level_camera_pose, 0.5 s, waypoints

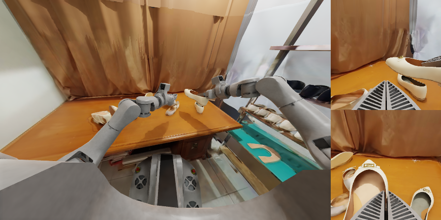R 276 292 681, -33 48 81, 92 0 38, 2. L 86 281 635, 53 20 83, 84 0 -54, 0. Base. Camera 635, 2 55 84, 100 -3 0
R569573420467548581592500538002 L522570409553520583584500446000 B500500500

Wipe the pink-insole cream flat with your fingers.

R563578417469540586595506532000
